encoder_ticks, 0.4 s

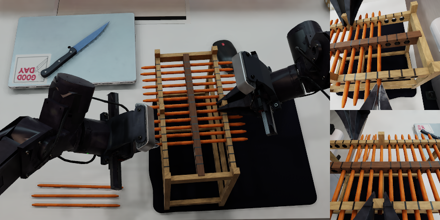R joints 2 108 95 -72 -59 -85, 360 -135 201, -2 86 -51, 100 1 -1, 12. L joints -30 87 66 -26 40 49, 292 8 190, 11 -81 -58, -98 -1 -17, 5. Camera 0 2 830, 49 -3 -87, -6 -100 1
2071,3272,3126,1227,1374,1079,12,1703,3033,2796,1751,2500,2603,5

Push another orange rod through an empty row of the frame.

2071,3272,3126,1227,1374,1080,0,1702,3031,2793,1758,2495,2597,20
